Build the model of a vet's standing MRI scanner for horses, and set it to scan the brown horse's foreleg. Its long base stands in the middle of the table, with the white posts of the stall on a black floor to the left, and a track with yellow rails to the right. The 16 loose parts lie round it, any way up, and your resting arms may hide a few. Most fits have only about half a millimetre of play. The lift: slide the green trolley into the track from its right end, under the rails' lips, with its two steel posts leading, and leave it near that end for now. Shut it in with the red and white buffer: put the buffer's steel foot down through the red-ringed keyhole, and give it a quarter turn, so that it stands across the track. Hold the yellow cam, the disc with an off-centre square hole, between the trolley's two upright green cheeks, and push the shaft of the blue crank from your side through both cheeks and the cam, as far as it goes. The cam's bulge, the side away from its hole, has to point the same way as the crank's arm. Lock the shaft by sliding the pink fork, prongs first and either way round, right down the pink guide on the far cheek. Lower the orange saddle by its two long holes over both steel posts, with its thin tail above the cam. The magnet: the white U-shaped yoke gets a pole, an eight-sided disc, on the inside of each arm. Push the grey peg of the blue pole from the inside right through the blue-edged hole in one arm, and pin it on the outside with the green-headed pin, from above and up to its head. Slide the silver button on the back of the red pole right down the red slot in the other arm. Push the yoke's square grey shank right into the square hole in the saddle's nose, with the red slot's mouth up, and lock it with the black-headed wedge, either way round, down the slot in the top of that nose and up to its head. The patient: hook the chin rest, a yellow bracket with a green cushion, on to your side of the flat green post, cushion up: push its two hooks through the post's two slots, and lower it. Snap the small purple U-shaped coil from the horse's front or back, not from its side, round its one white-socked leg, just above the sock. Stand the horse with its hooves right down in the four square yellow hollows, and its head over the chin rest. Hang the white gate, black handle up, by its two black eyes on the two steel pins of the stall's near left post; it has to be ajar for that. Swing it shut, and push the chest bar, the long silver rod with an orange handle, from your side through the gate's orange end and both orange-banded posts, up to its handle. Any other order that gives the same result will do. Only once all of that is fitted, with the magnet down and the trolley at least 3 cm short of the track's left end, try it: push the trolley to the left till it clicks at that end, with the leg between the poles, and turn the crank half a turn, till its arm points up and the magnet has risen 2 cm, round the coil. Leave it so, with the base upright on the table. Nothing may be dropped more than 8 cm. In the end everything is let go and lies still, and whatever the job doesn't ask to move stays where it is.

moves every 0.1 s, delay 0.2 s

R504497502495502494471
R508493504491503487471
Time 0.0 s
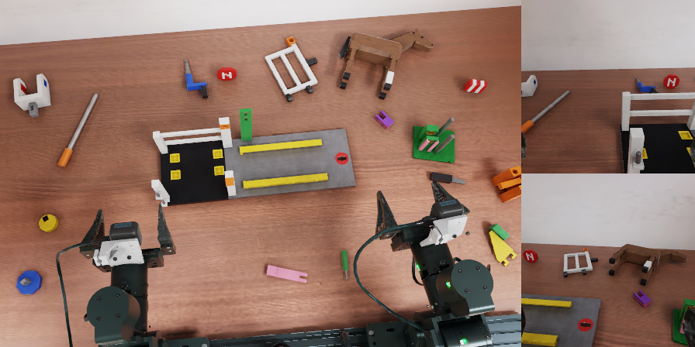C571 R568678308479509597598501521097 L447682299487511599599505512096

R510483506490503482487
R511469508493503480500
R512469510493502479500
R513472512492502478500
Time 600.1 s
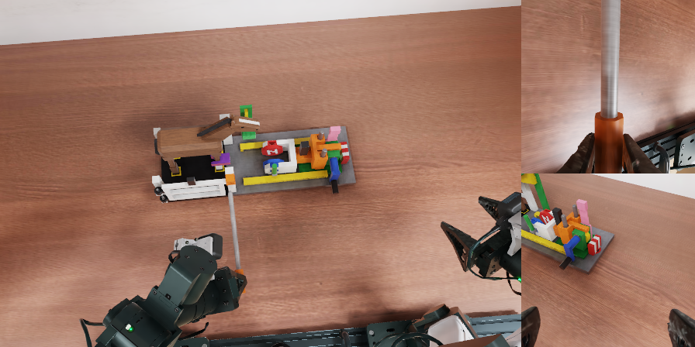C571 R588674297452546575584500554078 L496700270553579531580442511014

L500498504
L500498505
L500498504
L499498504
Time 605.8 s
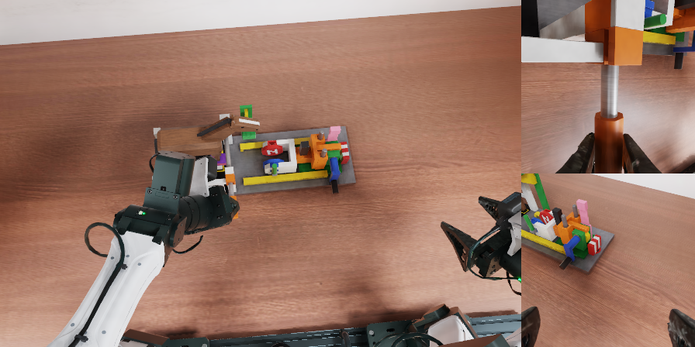C571 R588674297452546575584500554078 L491700305552580531582443510014

L499501506
L499501505
L500501503
hold
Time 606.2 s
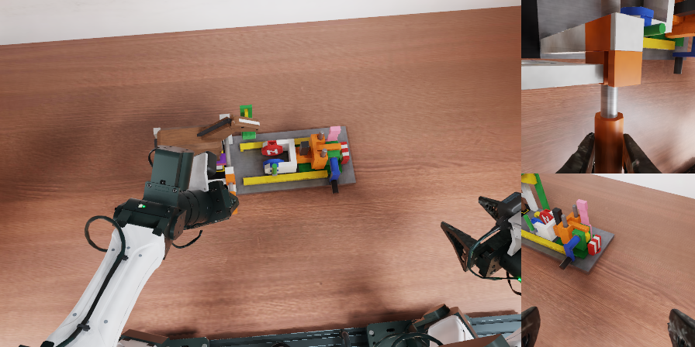C571 R588674297452546575584500554078 L491700307552580531582443510014

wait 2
L499501503
L499501506
L499500505
L499501506
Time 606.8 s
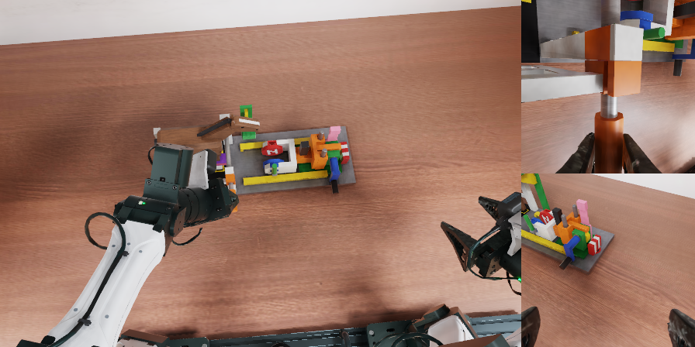C571 R588674297452546575584500554078 L491700308552580531582443509014

L499501506
L499501505
L499501505
L499501505
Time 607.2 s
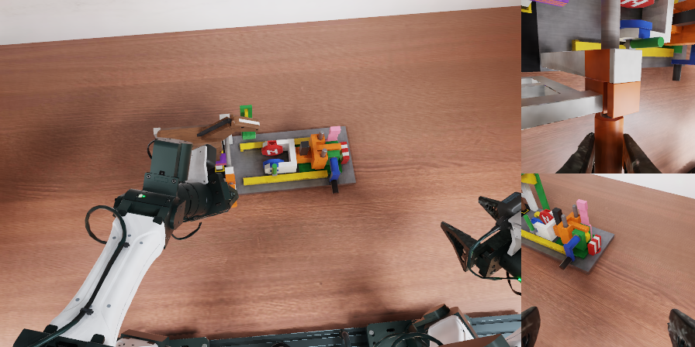C571 R588674297452546575584500554078 L491700310552579531581443509014

L499501504
L499501502
L499501502
L499501502
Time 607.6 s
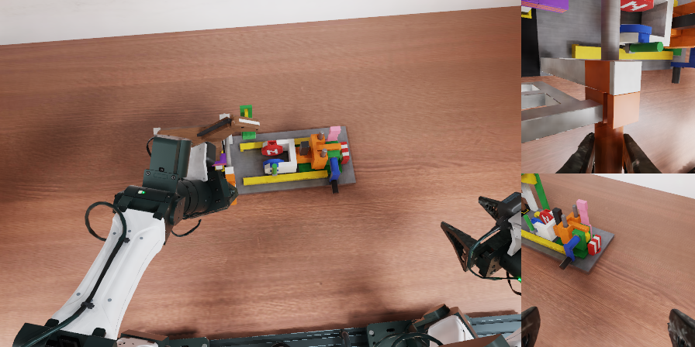C571 R588674297452546575584500554078 L491700311553579531581442509014

L499501502
L499501502
L499501502
L499501502
L499501502
L499501502
L499501502
L499501502
L499501502
L499501502500500501514
L499501502500500501512
L499501502500500501508
L499502498
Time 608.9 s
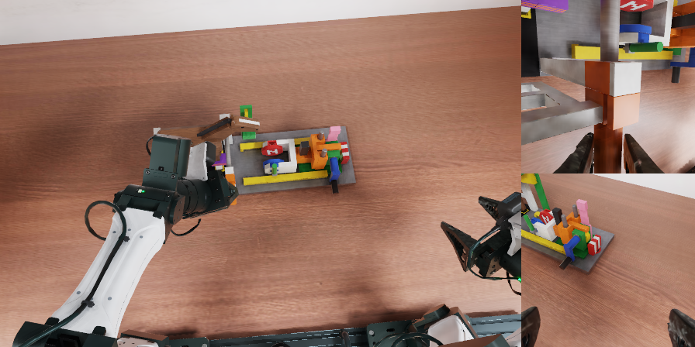C571 R588674297452546575584500554078 L491699311553579530581442509021

L500502497
L500502497
L500502497
L500502497
L500502497
L500502497
L500502497
L500502497
L500502497
L500502497
L500501497
L500502497
L500501498
L500501498
L499501498
R499504508498493498460 L493492495
R498508517496485496460 L487482493
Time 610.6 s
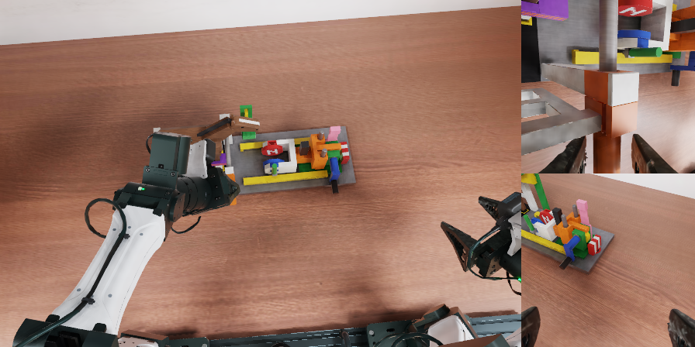C571 R588674297452546575584500554078 L491699312552579531581443509025

R497512524495480494460 L481472494502500500500
R497514527494480492460 L478464500506500499500
R495514526495481491473 L476457503514505499515
R494514525495483491500 L475454502520509499515
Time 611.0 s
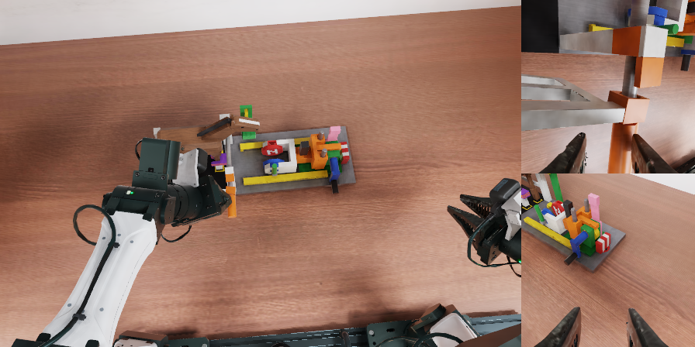C571 R587678303441549565574499567015 L486698306551583525583445514025

R495513521496486493500 L479458501520512499508
R493515523496486492500 L481458497522514500500
R490518527497484491500 L481457495524515500500
R491515523498487492500 L486461497523513500500
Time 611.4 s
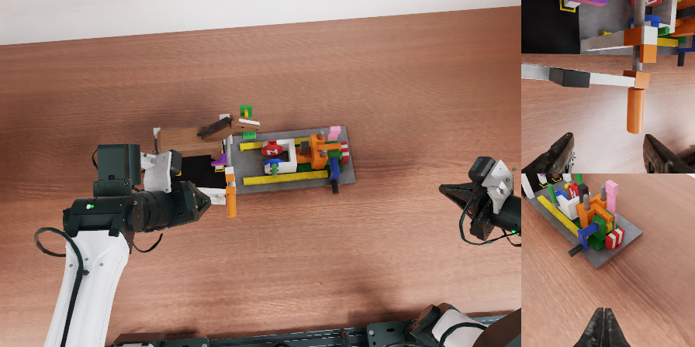C571 R583683310434556550559497581000 L476689302550581532584446506039

R488517523498488493500 L486464497524513501500
R485519526498486492500 L483468494523513502500
R485518525498487493500 L484471494522511503500
R483519524498487492500 L481478496523511504500
